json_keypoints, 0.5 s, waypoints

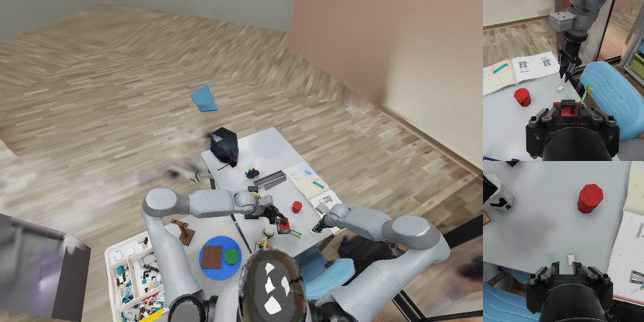R 460 -337 97, 18 11 -98, 71 -70 5, 27. L 433 -143 245, 7 -70 -71, -99 -11 1, 27. Camera -56 63 1292, 64 2 -77, 5 -100 1
{"right": {"points": [439.2, -350.2, 214.3, 443.7, -320.8, 95.7, 477.0, -353.7, 98.1]}, "left": {"points": [425.0, -58.7, 329.7, 410.2, -145.6, 245.0, 456.8, -140.5, 244.6]}}

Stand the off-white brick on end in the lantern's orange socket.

{"right": {"points": [466.9, -351.7, 195.3, 454.4, -332.6, 75.0, 490.7, -364.5, 75.9]}, "left": {"points": [444.3, -62.3, 331.0, 428.8, -146.6, 246.4, 448.8, -147.8, 246.4]}}
